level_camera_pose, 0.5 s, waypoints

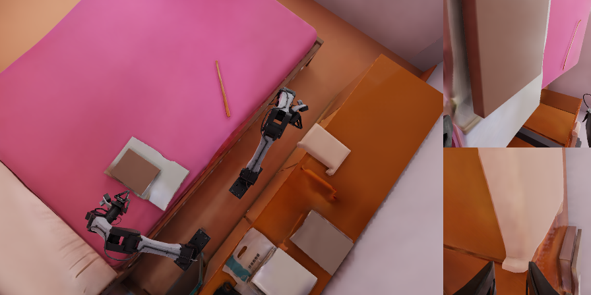R 436 1343 377, 66 46 -59, 21 -87 -45, 26. L -527 1409 -14, 41 53 74, 25 -85 47, 98. Camera 1728, 0 98 19, 100 0 0
R609836344566546441521413455026 L368852246541553574525415547098

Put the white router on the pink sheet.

R607849343589511455510401496026 L368852246541554574525416547098
